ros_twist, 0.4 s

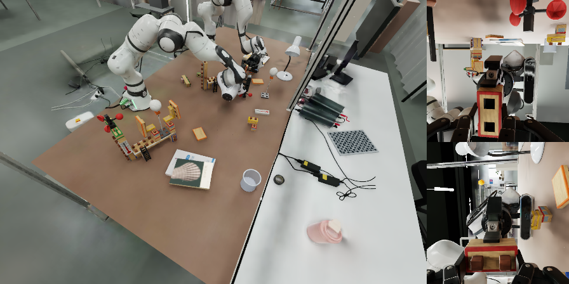R 559 8 183, -5 100 2, 1 2 -100, 64. L 563 26 184, -6 -100 0, 100 -6 0, 32. Camera 865 -1173 860, -23 55 -80, 89 46 6

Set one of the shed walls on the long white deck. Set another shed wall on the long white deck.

right_twist: {linear: {x: 0.000, y: 0.001, z: 0.003}, angular: {x: 0.00, y: 0.00, z: 0.00}}
right_gripper: {position: 0.023}
left_twist: {linear: {x: 0.004, y: 0.004, z: -0.002}, angular: {x: 0.00, y: 0.00, z: 0.00}}
left_gripper: {position: 0.000}
